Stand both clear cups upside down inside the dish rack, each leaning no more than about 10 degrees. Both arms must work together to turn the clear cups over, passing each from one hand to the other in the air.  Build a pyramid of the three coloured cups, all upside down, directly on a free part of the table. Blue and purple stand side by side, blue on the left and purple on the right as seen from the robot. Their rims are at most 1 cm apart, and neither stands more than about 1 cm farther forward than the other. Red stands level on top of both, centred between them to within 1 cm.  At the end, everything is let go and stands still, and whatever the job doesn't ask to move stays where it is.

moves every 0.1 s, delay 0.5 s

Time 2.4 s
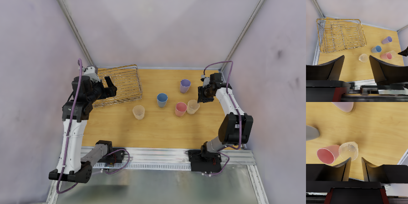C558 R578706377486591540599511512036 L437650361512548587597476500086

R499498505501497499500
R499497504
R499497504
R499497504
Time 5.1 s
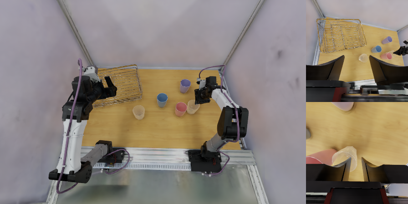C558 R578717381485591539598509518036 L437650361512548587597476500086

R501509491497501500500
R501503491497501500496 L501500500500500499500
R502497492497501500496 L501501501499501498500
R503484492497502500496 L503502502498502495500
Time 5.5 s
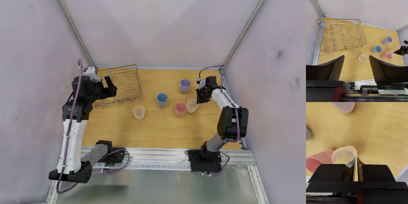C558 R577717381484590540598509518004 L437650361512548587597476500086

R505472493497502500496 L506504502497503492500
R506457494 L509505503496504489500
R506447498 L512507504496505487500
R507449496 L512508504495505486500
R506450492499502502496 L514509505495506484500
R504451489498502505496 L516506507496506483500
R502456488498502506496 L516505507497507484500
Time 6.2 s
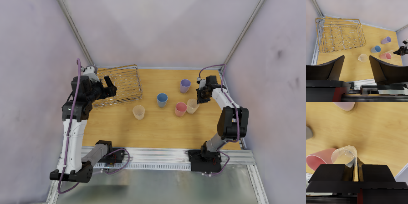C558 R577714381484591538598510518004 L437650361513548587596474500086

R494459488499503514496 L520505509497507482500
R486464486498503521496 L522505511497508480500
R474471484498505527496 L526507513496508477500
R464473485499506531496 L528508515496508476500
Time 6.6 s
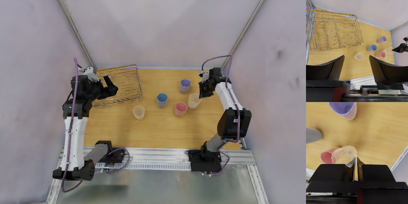C558 R578700383484590540598510517004 L439653362521551583593463499086

R453479486500506531496 L529508515497508476500
R447482485501506531496 L529507515498508477500
R453485487502505526496 L525502512500507481500
R451484492504504525496 L525499512501507482500
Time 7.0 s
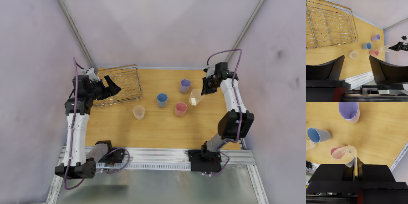C558 R577689382476588541597519516004 L443657363533552579586449498086

R450483495505505525496 L527500513501507483500
R451484496505505524496 L528503512500507483500
R448483496505505525496 L528504512499508483500
R448481498506505525496 L526503512499507482500
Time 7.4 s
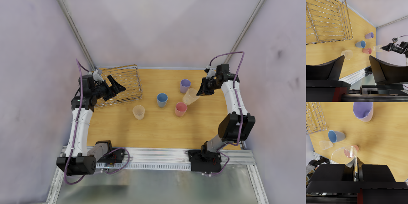C558 R567687378457581541590543509004 L449664367546551572574433500086

R450481498506506525496 L525501511500507483500
R450480498506506526496 L525501510500507483500
R450478500506506526496 L524500509500508482500
R453477502507506525496 L522498508500508483500
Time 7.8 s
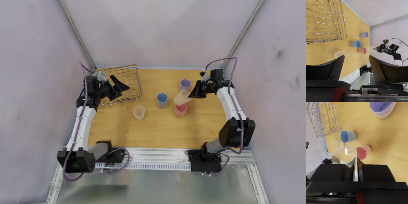C558 R554688376445572542581559506004 L455668371555546569564423501086

R452476502507506527496 L522500508499508481500
R452476502508507530496 L524499507499508480500
R465475504508506525496 L520497504500508483500
R468473506509507527496 L520495503500508482500
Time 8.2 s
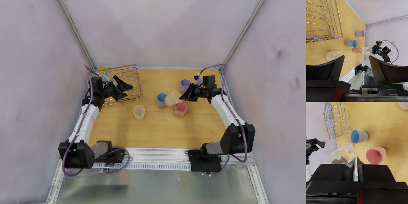C558 R539689373434560546569573503004 L461672374564541565552415503086

R470469509510508528496 L520493503501508481500
R477473508509508524496 L518493501501508484500
R476477506508507524496 L521495499500508485500
R480477510508507524496 L521491498501507486500
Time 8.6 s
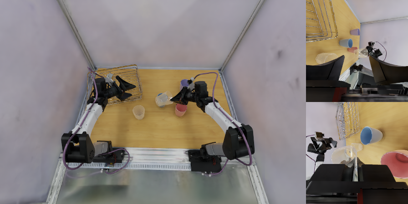C558 R525691370425546548553585500004 L466676377572534561538408506086

R481480510508508524496 L522491497502507486500
R487480507507506519496 L516493497502506490500
R491476507508506518496 L514493497502505492500
R494473507509506518496 L513492496503504493500
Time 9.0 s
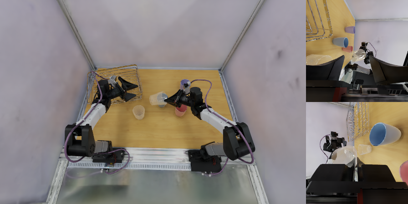C558 R516690370420530552535594500004 L470678379578525557524403509086

R493477507508506518496 L514494495502504493500
R493484504506505517496 L514498496501504494500
R495482504506505516496 L511498498500503495500
R496479504507505517496 L511498498501502495500
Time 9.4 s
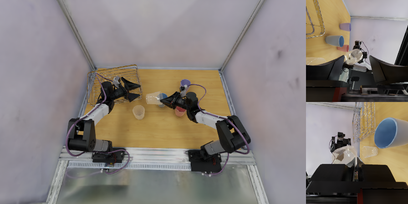C558 R510691371418518555521598499004 L475678379582517554514402510086

R496478503508506518496 L510498498501502495500
R499479502507505515496 L508499498501501497500
R502479501506504512496 L505498500
R505476502506504509496 L503497500
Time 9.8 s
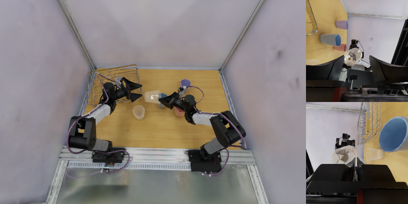C558 R507691372419508558510599500004 L478677378585513552509401510086

R506476502507504508496 L502498500
R505481502505503506496 L502498500
R505482501505503506496 L502498499
R505485501504503505496 L502499499
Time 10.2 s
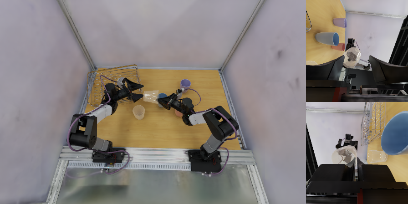C558 R504692373419500559501600501004 L480677378586510550506401511086

R504488500504502504496
R503491500503501502496
R501494500
R500497499
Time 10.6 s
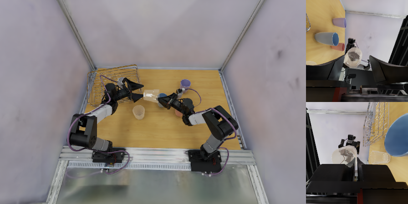C558 R504689373420496560498600503004 L481677378586510550505401511086

R500498499
R500498499
hold
hold
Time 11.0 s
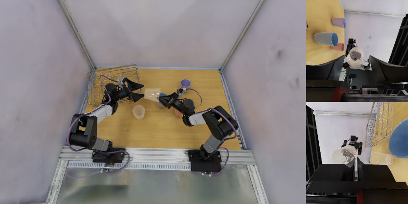C558 R505687373422492562494600506004 L481676377586509550505401509086

hold
R500503500
R500503500
R500503500
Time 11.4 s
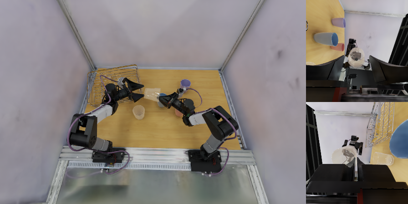C558 R505686373422491562494600507004 L481676377586509550505401509086

R499503500
R499503500
R499503500
R499502500
R500503500
R500502500
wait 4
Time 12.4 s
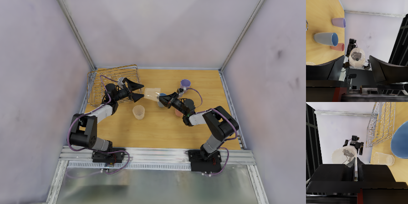C558 R505685373422490562494600507004 L481677378586509550505401509086

hold
L505500499
L510500498
L515500497
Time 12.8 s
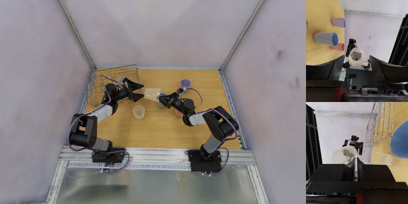C558 R505686373422491562494600507004 L481677378586509550505401509086

L515500498
L512500499
L507499501
L505499500
L505498499
L506498497
L505497497
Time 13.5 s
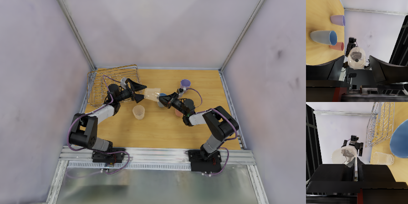C558 R505686373422491561494600507004 L486677376587509548505401509086

L503496497
L501495497
L501494497
L500493497
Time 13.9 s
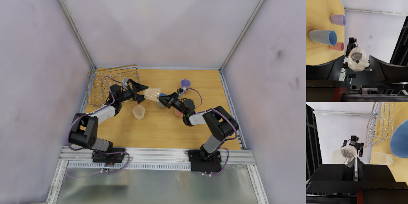C558 R505686373422491561494600507004 L488677375587510549506401510086

L500491498503500499460
L499491498503500499460
L499492498503500499460
R500495501 L499493498502500499460
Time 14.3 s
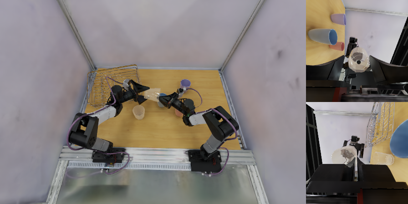C558 R505686373422491561494600507004 L489679375586511549506401511086

R500495501 L499493498502500499460
R500496501 L499494498502500499460
R500496500 L499494498
R500497501 L499495499
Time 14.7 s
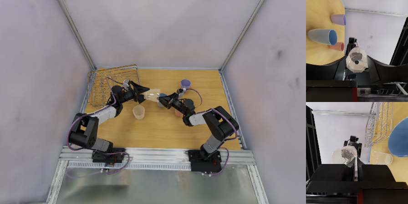C558 R505687373421493561495600506004 L489678375586510550505401511067

R500497501 L500496500
R500498501 L500496500
R500499502 L500497500
L500497500
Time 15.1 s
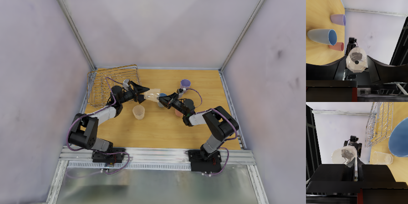C558 R505687373421492561495600506004 L489678375586510550505401511067

R500499502 L500497500
R500499502 L500497500
R500499502 L500497500
L500498500
L500498500
L501498500
L501498500
L501498500
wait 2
R500500501499501500530
R500500501499501500530
R500502501499500500527
R500507498
R499509497498499497500
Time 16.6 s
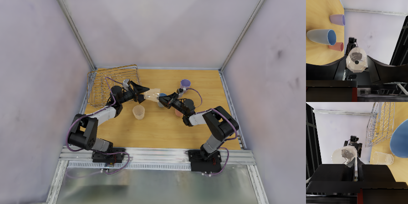C558 R505686372421491561495600507004 L489677374586509550505401509067

R499510497498499497500
R500510497498499497500
R506510496498499497500 L495501502
R512509495498499497500 L490501503
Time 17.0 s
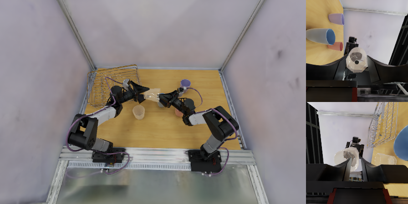C558 R505683373422488562492599509033 L489676374586508550504401510067

R524509493498499497500 L485501503
R534506491 L480501504
R533501488500498495500 L484500503501500505490
R527497487502496492500 L489500500502501509490
R511500487502494484500 L494497499503502517490
R500507488502493477500 L495494500505502523490
R489514490500492472500 L490495506505502527490
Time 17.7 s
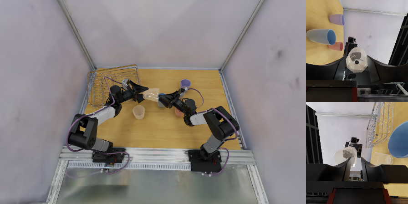C558 R509686374423491563494600506033 L487676375586508550504401510067

R483514495501493469500 L484503510504501530490
R479518495501493467500 L474513519501499533490
R476523493500493466500 L466520525500498534490
R478525495500495467500 L462525530498498533490
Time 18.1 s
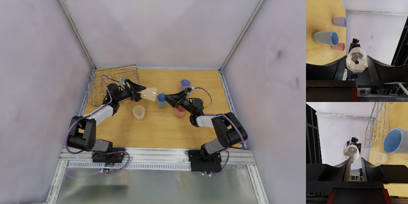C558 R517684372422494562500600509033 L484675376586513550511401507067

R480523496500497469500 L460530530497499531490
R485522498500498473500 L464529523495500527490
R484524499500498474500 L464525521496501526490
R482525500500499474500 L463520521497501525490
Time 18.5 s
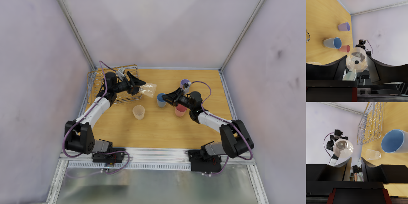C558 R512683371419512557524596513033 L481667381582526551534406494067

R482522499500498476500 L465516521498501523490
R480518499502498475500 L463517522499501524490
R481516500502498475500 L463518522498501525490
R483516501502499476500 L465517520498501523490
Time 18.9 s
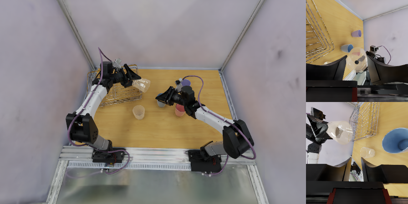C558 R504685370421531553545588517033 L471668392571544555557418492067

R484516500502498476500 L463516522498500524490
R487518499502498475500 L461517521497500524490
R490516499502498476500 L464516520497500522490
R491518499502498476500 L463521520497500523490
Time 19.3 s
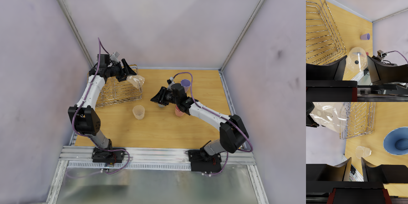C558 R496689370427546551562576519033 L463668402561555557572431489067

R493521498502498475500 L462526520497500524490
R495521499502498476500 L464525518497500523490
R496526498502497475500 L464529519497500523490
R499527498502497476500 L466531516497500522490
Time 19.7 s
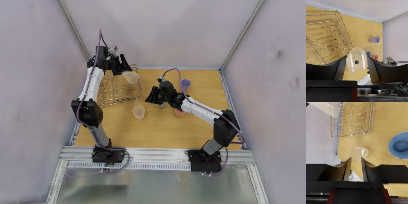C558 R488691370436558550574563523033 L454668412550563560584447486067

R501526498502498477500 L468530514498500521490
R504522498502498481500 L473526509497500517490
R505519498502498483500 L477522507498499516490
R505515499502498484500 L480518507499499515490
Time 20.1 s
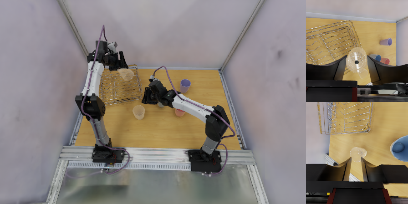C558 R482695370446568549584547526033 L446671421537569562592465484067

R503512500502498485500 L482517506500499515490
R502512499502498486500 L485517507500500514490
R504512498502498487500 L487519507500500512490
R505511498502499488500 L489521506498500511490
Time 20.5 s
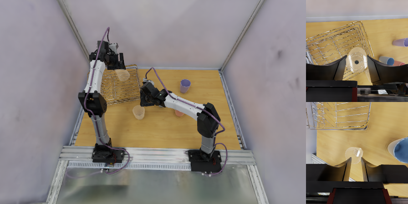C558 R480702370457576548590532529033 L440678426526574562597480484067

R505509499502499489500 L491523505497500510490
R504508499501499489500 L492522505497501511490
R504508499501499489500 L494520505498501510490
R505507498501499491500 L497518503498501508490
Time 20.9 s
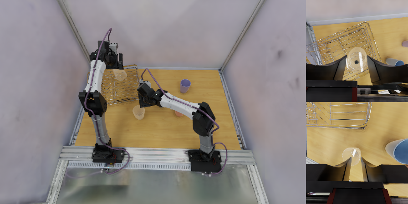C558 R479705370464580549592522531033 L436679428517574565598491485067

R506506497501499492500 L498516501498501506490
R507504497501499494500 L498516499497500504490
R506503498501499495500 L498514498497500504490
R505503498500499495500 L498512498497500503490
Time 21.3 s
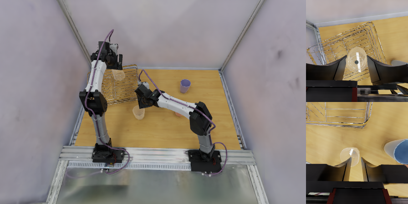C558 R479707370469581549593516532033 L433681430512574566599498485067

R505503498500499495500 L499510498497500503490
R504502498500500496500 L500507498498501502490
R502502499 L500506499
L500506499
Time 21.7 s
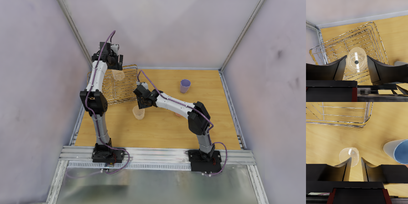C558 R479708370472582549594512533033 L433682431509574566599501484067

L500504499
L500503499
hold
hold
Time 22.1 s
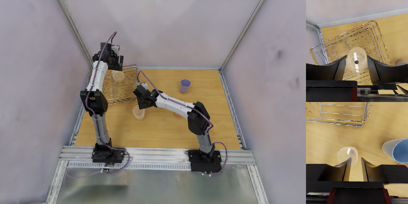C558 R480708370474583549594509533033 L433684430508575565599504484067

hold
R499502501 L500507500
R498505502 L499513501
R497509502 L499520503
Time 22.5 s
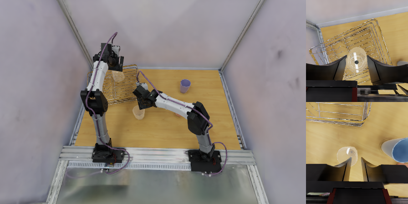C558 R480709370475583550594508533033 L433685430508576565599504484067

R496512503 L499520505503499500490
R496514503 L499518508505499500490
R497515503 L499515508507499500490
R498517502 L500506509509500499490
R500520500 L500501510510500499490
R501521500 L500495510510500499490
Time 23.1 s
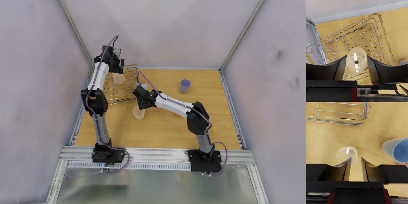C558 R480710370476584549594508533033 L433692429508579561599503483067

R501520500 L500491510511500499490
R501518500 L500488510510500499490
R500516500 L500487509510500499490
R501514500 L500489507508500499490
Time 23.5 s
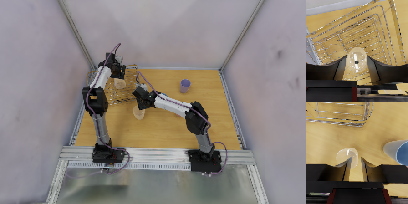C558 R479712370475583550594508533033 L432706429507581558599503483067

R501513500 L500492507507500499490
R502512499 L500492507506500499490
R502512499 L500493506505500499490
R503511499 L500493505504500499490
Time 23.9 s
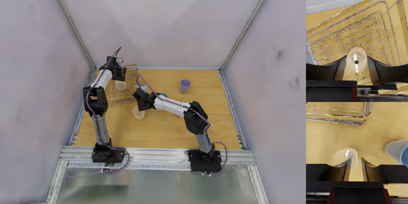C558 R479716370475583550594508533033 L432711429507580560599503484067

R503510499 L500493504504500499490
R503510499500500499466 L500493504504500499520
R503510499499500499466 L500493504504500499520
R503508499499500499477 L500493503503500499519
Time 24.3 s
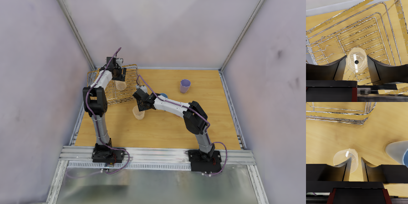C558 R478717371475583550594509533033 L433711430507578562599504484067

R502506499499500499494 L500492501
R503506498499500499494 L500492500
R503506498499500499494 L500493500
R504506498 L500493499
